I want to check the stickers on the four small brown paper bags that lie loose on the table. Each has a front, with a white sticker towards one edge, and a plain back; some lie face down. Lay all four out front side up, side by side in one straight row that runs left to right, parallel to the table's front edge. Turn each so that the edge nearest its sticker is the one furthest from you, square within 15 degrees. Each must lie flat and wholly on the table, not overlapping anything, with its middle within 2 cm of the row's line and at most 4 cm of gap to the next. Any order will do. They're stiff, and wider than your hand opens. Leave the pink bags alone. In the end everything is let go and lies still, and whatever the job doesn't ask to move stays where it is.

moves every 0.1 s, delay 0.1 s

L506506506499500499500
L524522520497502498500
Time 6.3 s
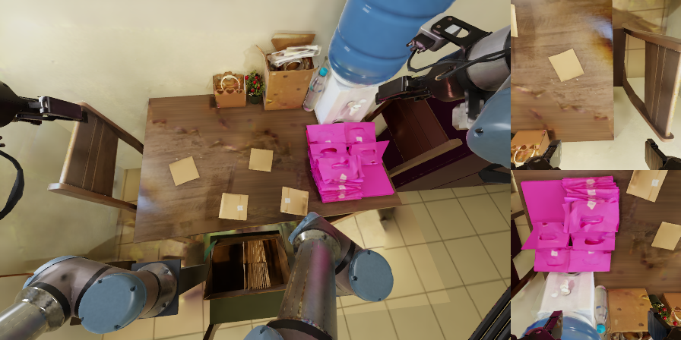C566 R584582334498587549400502493088 L402587319498588547400500496088

L552547539493503496500
L586580555488505495500
L577571547489504495500
L603597547485506495500
L579576531489504496500
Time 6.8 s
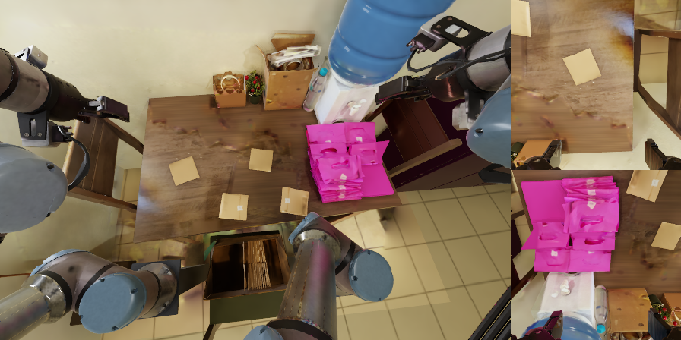C566 R584582334498587549400502493088 L418601330503592540400504499088

L605604525485505497500
L581582515488504498500
L606611504484505499500
L581587499488504500500
L600613483485504501500
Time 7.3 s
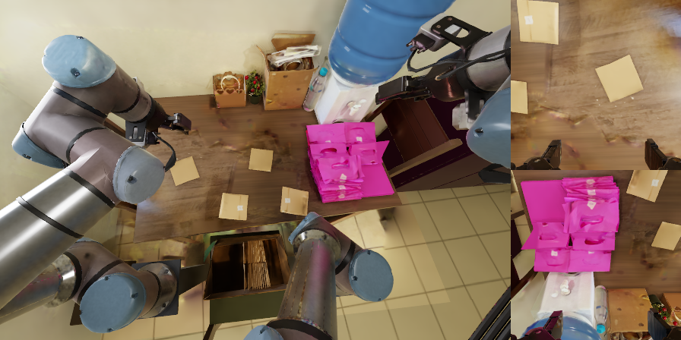C566 R584582334498587549400502493088 L446628337507596526400507503088

L575588483488503501500
L587609466486504503500
L564583470489503503500
L569599455487503504500
L565603444487503506500
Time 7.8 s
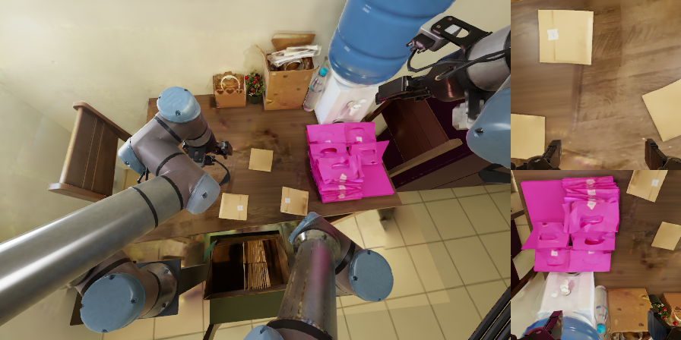C566 R584582334498587549400502493088 L471657331507599513400506506088

L550583452490502505500
L542577450491502505500
L529559459493502504500
L519541471495501503500
L511526481497501502500
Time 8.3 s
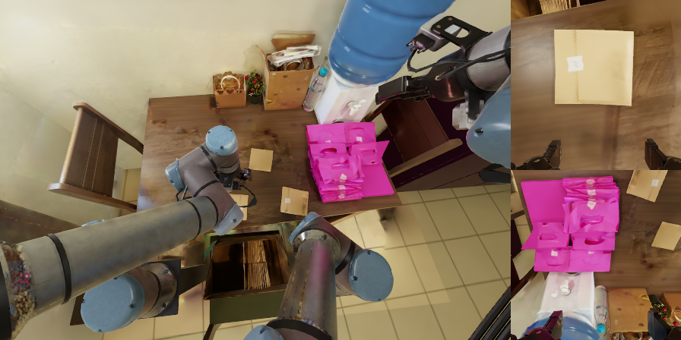C566 R584582334498587549400502493088 L486682317502600503400502508088

L505514490
L502507495
L501504497
L500502498
hold
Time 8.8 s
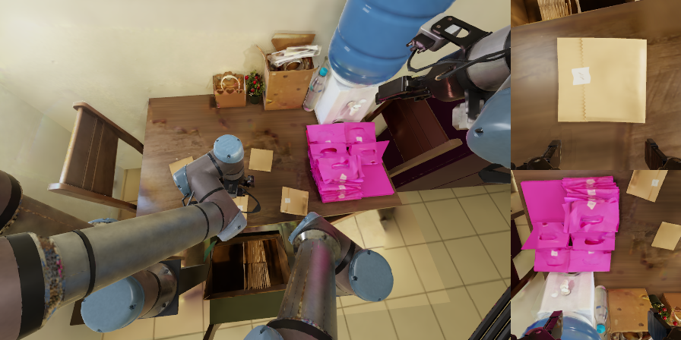C566 R584582334498587549400502493088 L488686314500600501400500509088

hold
hold
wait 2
L500502500500500500475
L501505500500500500474
L501508500500500500474
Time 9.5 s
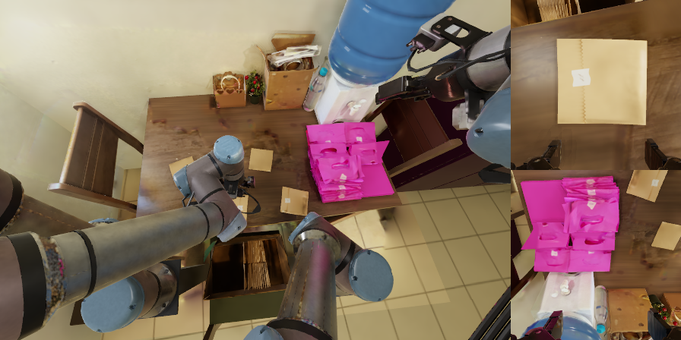C566 R584582334498587549400502493088 L488687313500600500400500509088

L501511500
L500511499500500500488
L500510499
L500507498
L500505497
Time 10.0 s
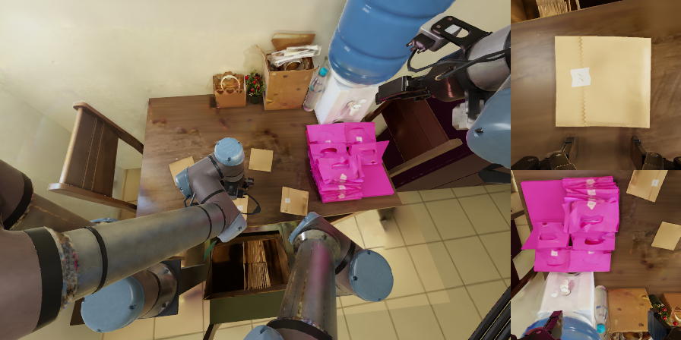C566 R584582334498587549400502493088 L488690313500600500400500509062

L500503496
L500502494
L499501493
L499501491
L499500488
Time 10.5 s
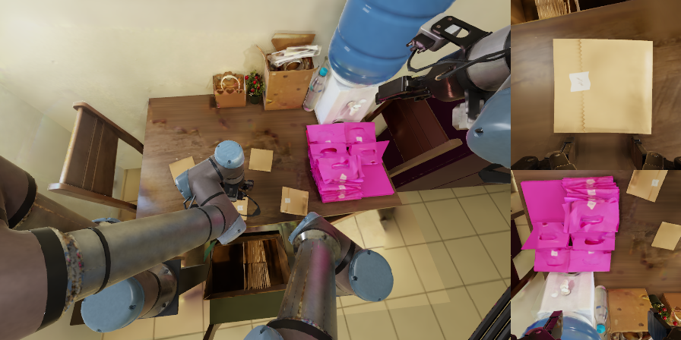C566 R584582334498587549400502493088 L488691312500600500400500509063

L499499485500499500500
L499499483500497500500
L498499481500496500500
L498499480500495499500
L498499480500495499500
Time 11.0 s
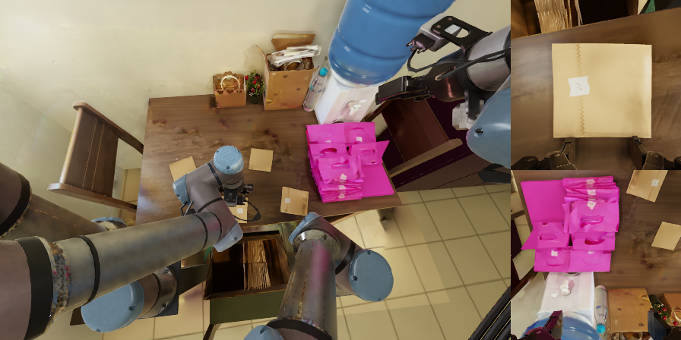C566 R584582334498587549400502493088 L487691307500600500400500507063

L498499479500495499500
L499499479500495500500
L499500479500495500500
L499500479500495500500
L499500484500496500500
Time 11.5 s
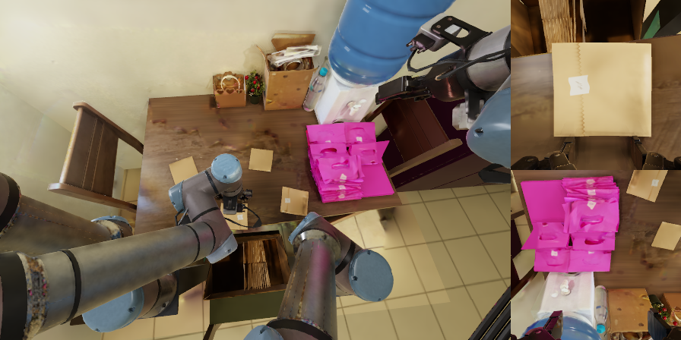C566 R584582334498587549400502493088 L487691301500600500400500502063

L499499485500496500500
L499499486500497500500
L500499487500497500500
L500499487
L500499488500497500500
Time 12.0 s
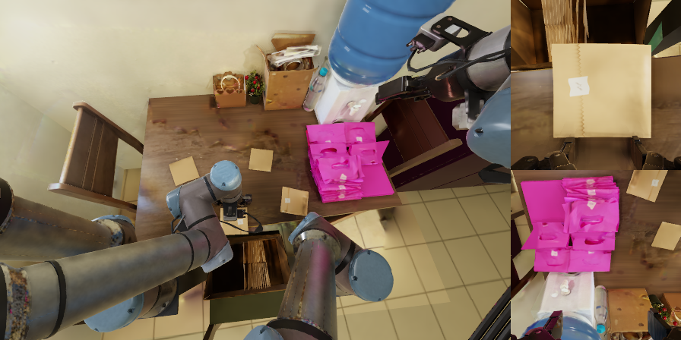C566 R584582334498587549400502493088 L486691296500600500400500498063

L500500488500497500500
L500500490
L501500493
L501499496
L501498498
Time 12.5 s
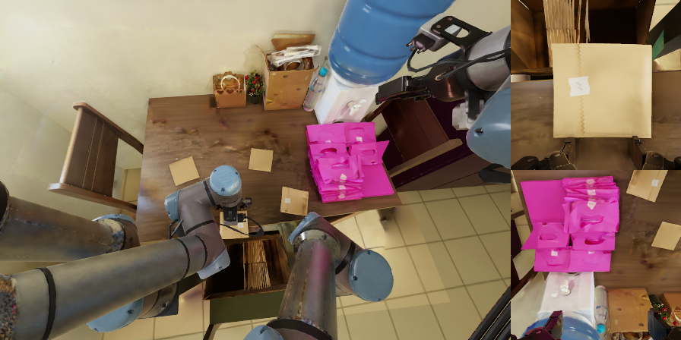C566 R584582334498587549400502493088 L486691293500600500400500495063

L500496500
L500492502
L500488503
L500484504
L501481505
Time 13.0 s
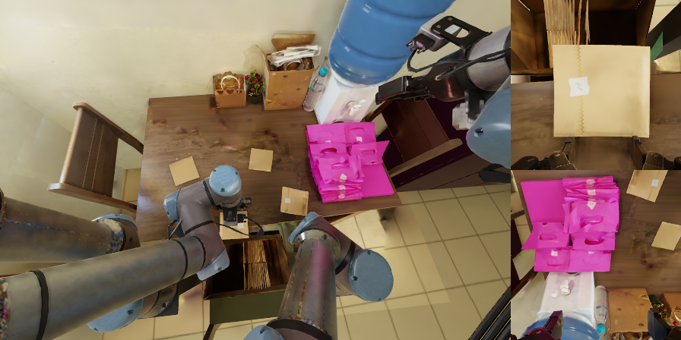C566 R584582334498587549400502493088 L486690293500600500400500495063

L501484504
L501488503
L501493502
L501496501
L501497501
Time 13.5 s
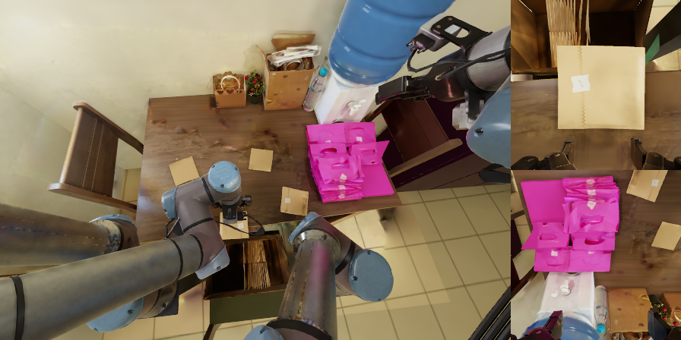C566 R584582334498587549400502493088 L486686293500600500400500495063

L501498501
hold
hold
hold
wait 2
L500498495504506503486
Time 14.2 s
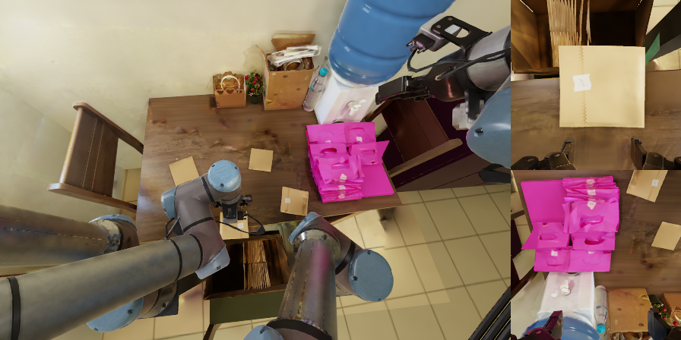C566 R584582334498587549400502493088 L486685294500600500400500495063

L500496491507512507486
L500493486510518511486
L499492483512521513490
L499491482513523515500
L499491481513524515500
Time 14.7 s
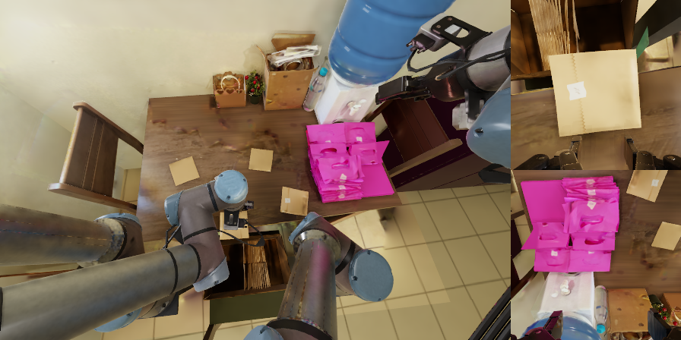C566 R584582334498587549400502493088 L486684291493599508400493507049

L499491481513524515500
L499491481513525515500
L500492480513525515500
L500492480513524515500
L500493480513524515500
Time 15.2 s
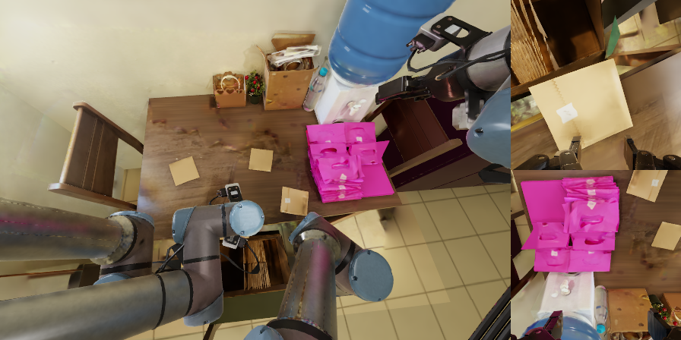C566 R584582334498587549400502493088 L487681285482595524408476529049

L500493480513524515500
L500494480513523515500
L500495480513523514500
L500496480513522514500
L500496479513522514500
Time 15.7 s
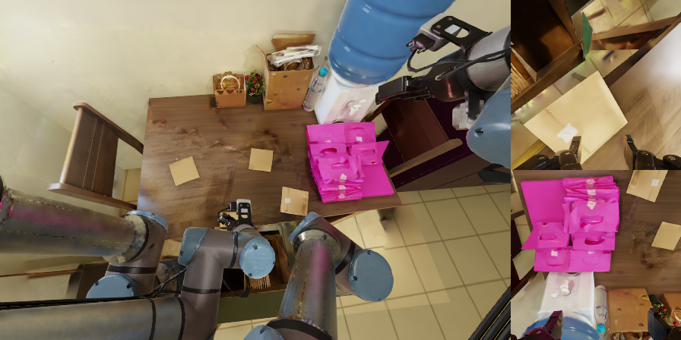C566 R584582334498587549400502493088 L487679279476588542422457546049

L500497479513522514500
L501498479513522514500
L501500479513523514500
L501502480513523514500
L500502485510518511500
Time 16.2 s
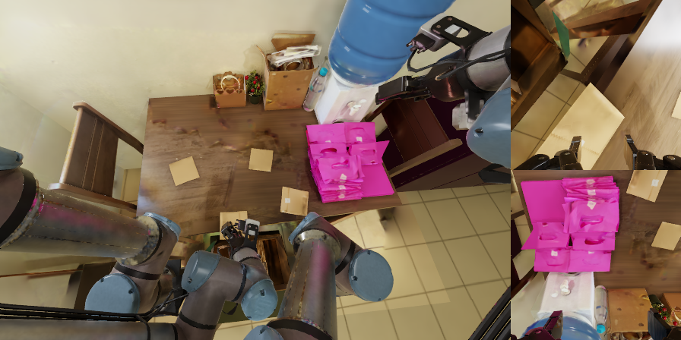C566 R584582334498587549400502493088 L487678273476578558441441555049

L500503487509517511500
L500504488509516510500
L500505489509516510500
L500506490509516510500
L500507491509515510500
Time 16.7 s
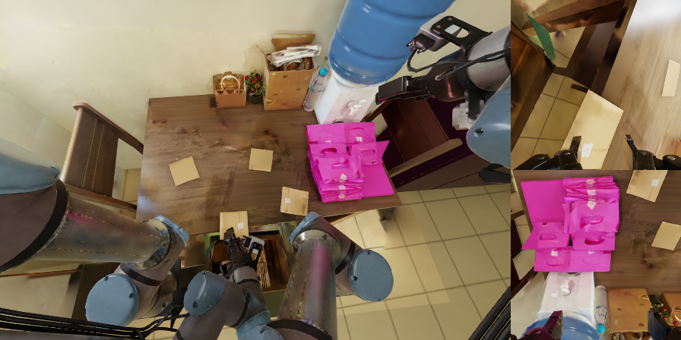C566 R584582334498587549400502493088 L488679268480569570459430558049

L500507492508514509500
L500507493507513508500
L500507494507512508500
L500507496506511507500
L499507497506510506500
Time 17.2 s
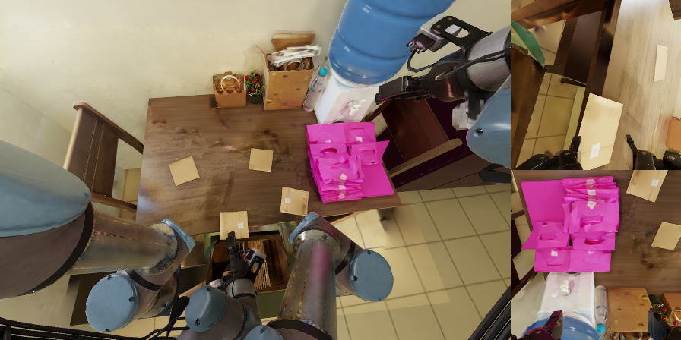C566 R584582334498587549400502493088 L488681266485562577474422557049

L499507497505509506500
L500506498505508505500
L500506498504507505500
L500505499504506504500
L500504499503506503500
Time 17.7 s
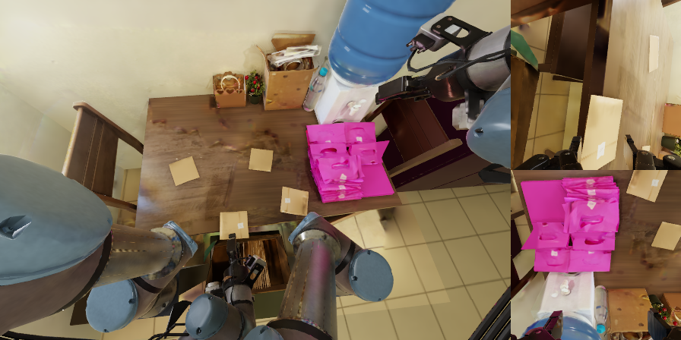C566 R584582334498587549400502493088 L488683264488557582483418555049

L499504499503505503500
L499504499503505503500
L499504499503505503500
L499504499503504503500
L500504500502504503500
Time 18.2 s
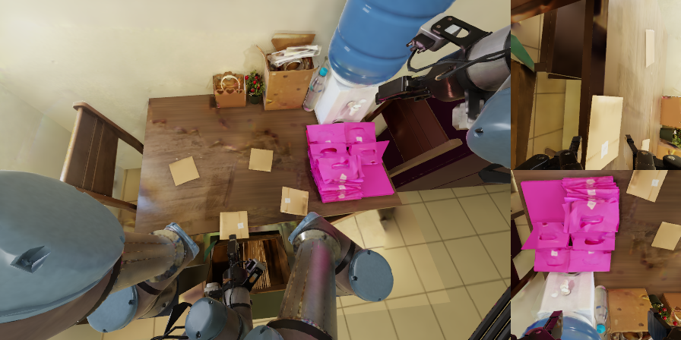C566 R584582334498587549400502493088 L488684264491554584489416553049

L500504500502504503500
L500504500502504503500
L500504500503505503500
L500504499503505503500
L499504499503505503500
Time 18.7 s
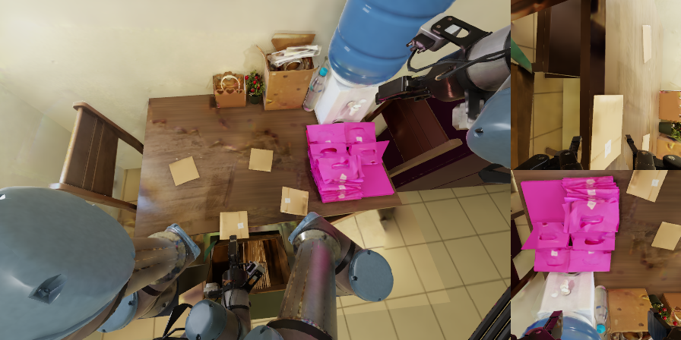C566 R584582334498587549400502493088 L488685264493552585493415551049

L499503500502503502500
hold
hold
hold
hold
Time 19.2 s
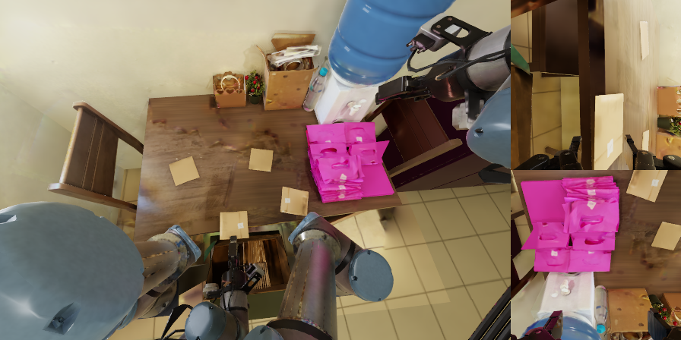C566 R584582334498587549400502493088 L488686263495550586496414550049

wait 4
L500502504
L500505509
L499508514
L499510517
L499511519
L499511519
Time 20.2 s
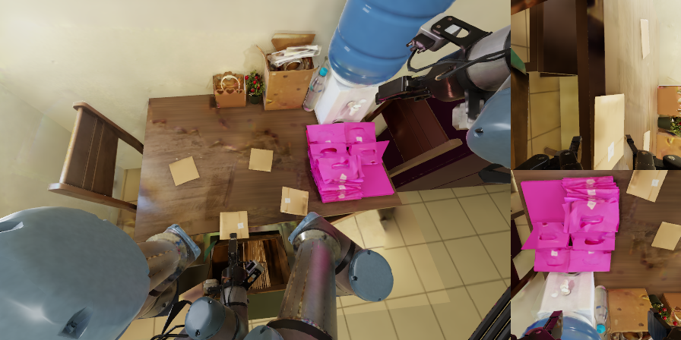C566 R584582334498587549400502493088 L488688266495550586497413550049

L499511520
L499511520
L499508515500500500460
L499504510500500500460
L499501506500500500460
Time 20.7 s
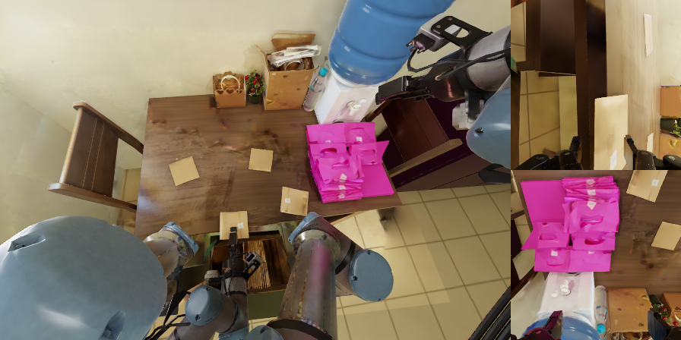C566 R584582334498587549400502493088 L488691272495550587497413550049

L499499503
L500498501500500500466
L500497500500500500481
L500495500500500500481
L500494500500500500482
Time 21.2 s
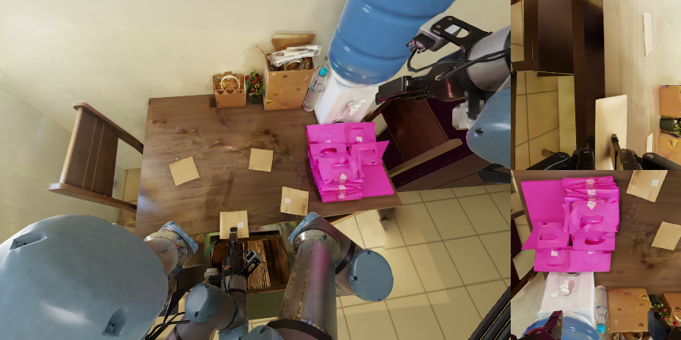C566 R584582334498587549400502493088 L487691273495550587497413550019

L500489500
L500486500
L501483501
L501481501
L501480503499500499486
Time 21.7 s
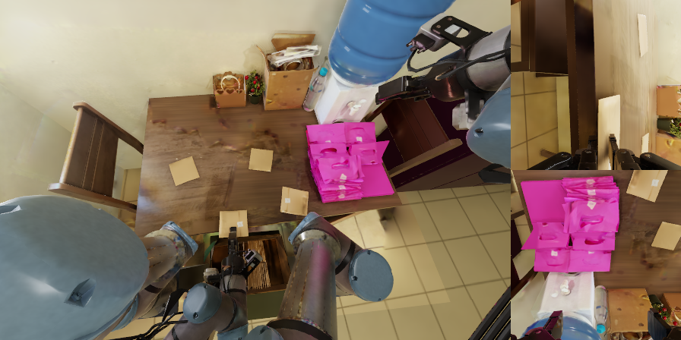C566 R584582334498587549400502493088 L487688273495549587497413549014

L500479505499500499488
L500479507499500500490
L500480508500500500492
L500480509500500500494
L500481509
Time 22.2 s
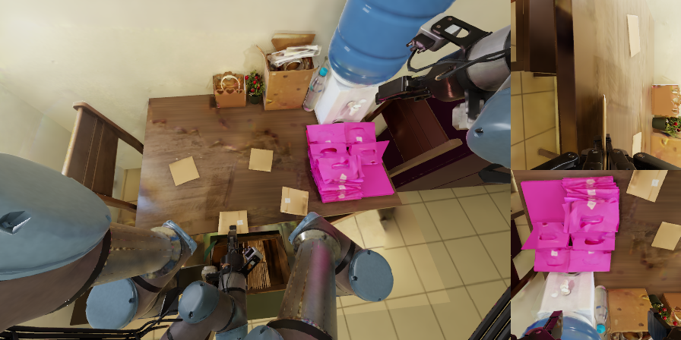C566 R584582334498587549400502493088 L487682275495550587497413550004

L501481509
L501481510
L501481510
L501481510
L501481510
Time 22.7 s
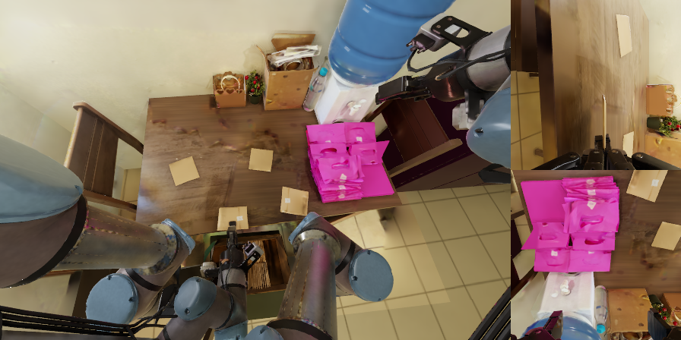C566 R584582334498587549400502493088 L487676278495550587497413550002

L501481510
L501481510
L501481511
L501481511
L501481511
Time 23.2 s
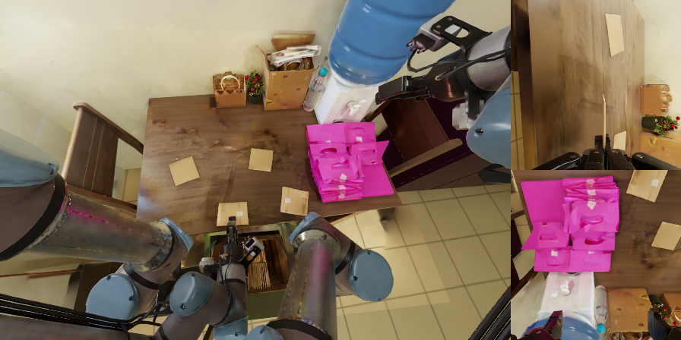C566 R584582334498587549400502493088 L487671281495550587497413550002

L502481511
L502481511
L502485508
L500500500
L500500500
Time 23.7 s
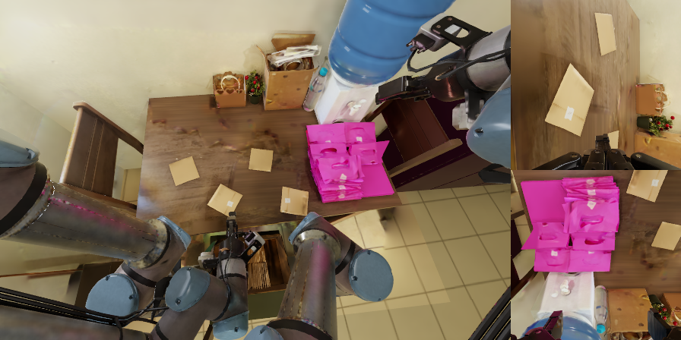C566 R584582334498587549400502493088 L487666284495550587497413550000

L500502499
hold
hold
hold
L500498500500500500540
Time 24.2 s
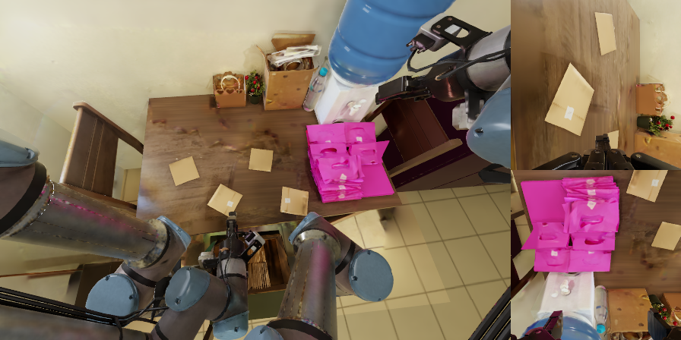C566 R584582334498587549400502493088 L488666284496550587497413550000

L500495500500500500540
L500495500500500500540
L500496500500500500540
L501497499500500500540
L501498499500500500532
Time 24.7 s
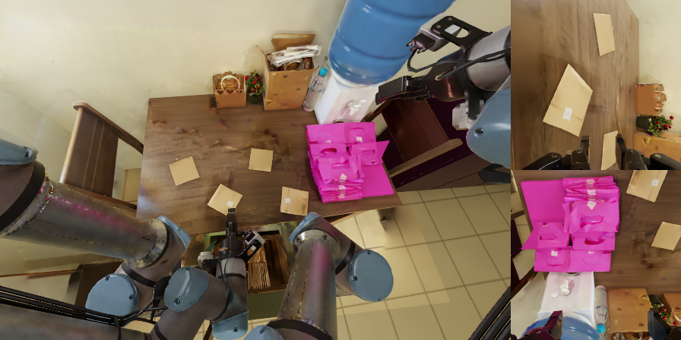C566 R584582334498587549400502493088 L487665285495550587497413549036

L501499499500500500522
L501499499500500500522
L501499499500500500511
hold
hold
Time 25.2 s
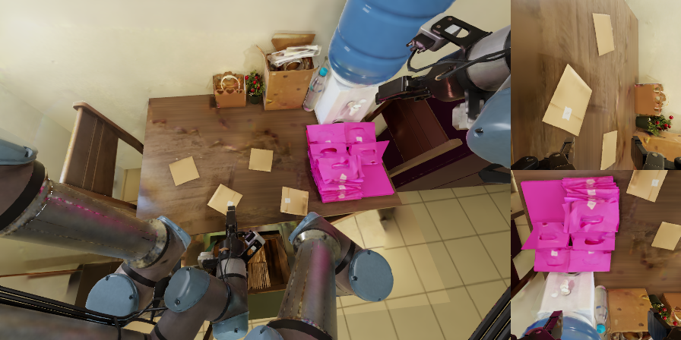C566 R584582334498587549400502493088 L487665284495549587498413549063

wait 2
L499501500
L497503501498499502500
L494506501496498504500
L491509502493497507500
L488513502490495510500
L485516501487494512500
L484519501484494514500
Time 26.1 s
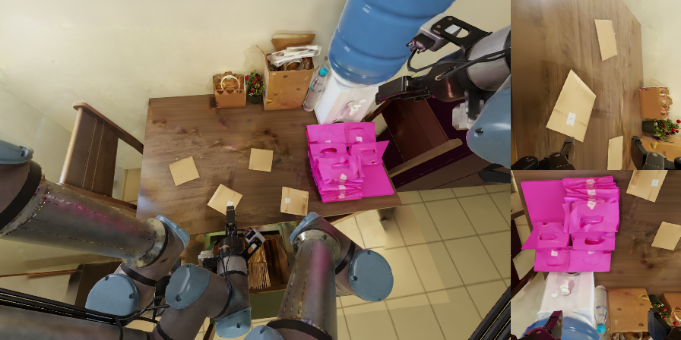C566 R584582334498587549400502493088 L486666284491553584501416554063

L483522499480494516500
L484525498477495516500
L485526497474496516500
L488527496471498515500
L492527495469500513500
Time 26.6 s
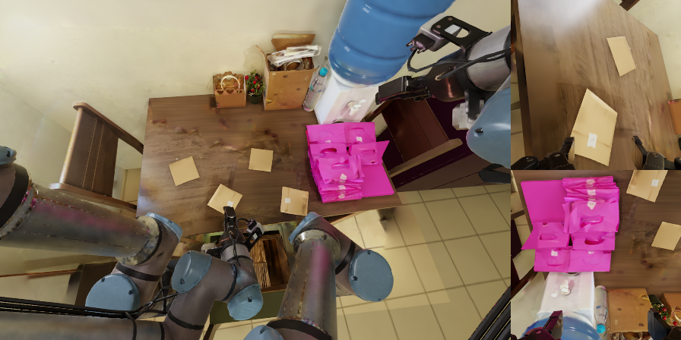C566 R584582334498587549400502493088 L481673284476567571510429570063

L497527495467502511500
L501526495465504508500
L506524497465506504500
L511522499465508501500
L516519502467510497500
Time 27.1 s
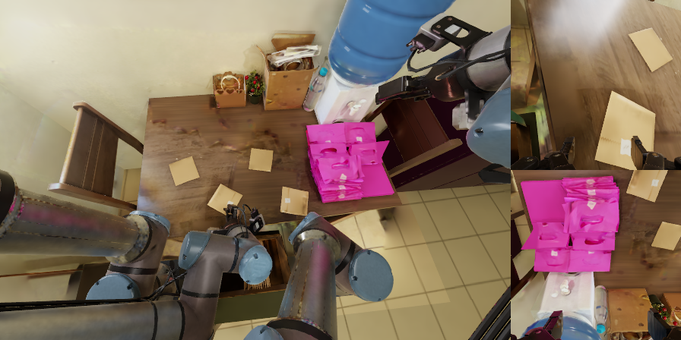C566 R584582334498587549400502493088 L479681283468583545518459589063

L519516505468512494500
L522513509471513491500
L523510512474514489500
L524506515477515487500
L523504518480515486500
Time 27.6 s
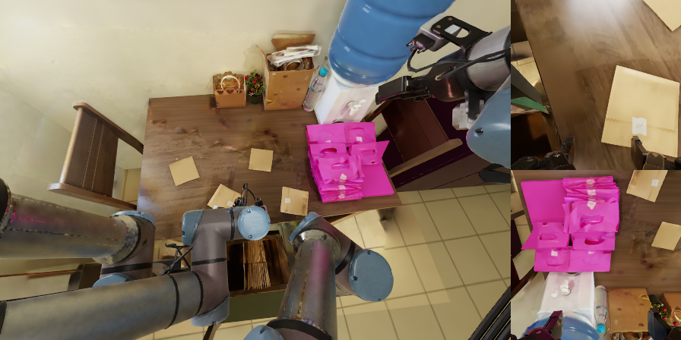C566 R584582334498587549400502493088 L485686284477595519528488595063

L522501520483515485500
L520499521487514485500
L518498520490513486500
L515497518492511488500
L512498516494509490500
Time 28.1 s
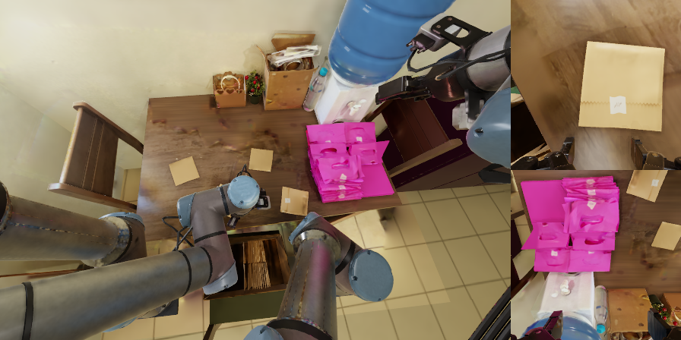C566 R584582334498587549400502493088 L491686289493600504541499591063

L508498512496507493500
L505499508498504495500
L503499505499503497500
L501500503
hold
